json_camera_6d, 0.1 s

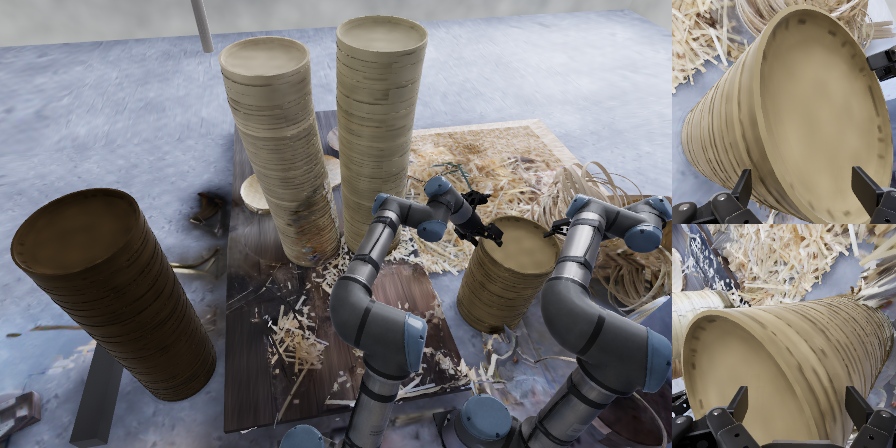R 719 72 1275, -55 38 75, 68 72 14, 87. L 509 70 1273, 68 59 43, 55 -3 -83, 88. Camera 1320, 0 -67 -74
{"right": {"position": [0.719, 0.072, 1.275], "rotation": [0.479, -0.589, 0.651, 0.684, 0.715, 0.144], "gripper": 0.087}, "left": {"position": [0.509, 0.070, 1.273], "rotation": [0.476, -0.810, 0.343, 0.553, -0.027, -0.833], "gripper": 0.088}}

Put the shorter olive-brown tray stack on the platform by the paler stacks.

{"right": {"position": [0.715, 0.069, 1.274], "rotation": [0.481, -0.593, 0.646, 0.685, 0.714, 0.145], "gripper": 0.087}, "left": {"position": [0.513, 0.070, 1.271], "rotation": [0.477, -0.810, 0.341, 0.553, -0.025, -0.833], "gripper": 0.088}}
